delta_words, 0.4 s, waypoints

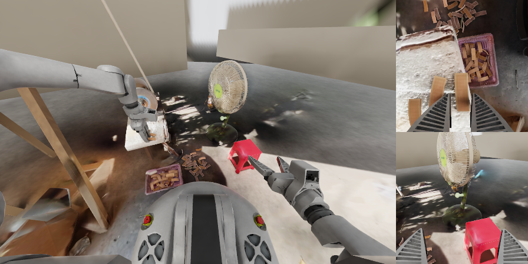R 301 424 294, 2 38 93, 100 1 -3, 119. L -309 486 484, -4 99 10, 11 10 -99, 33. Base. Camera 979, 0 67 74, 100 0 0

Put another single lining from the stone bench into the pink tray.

R right 0 L cw 1 close 33 B500500501
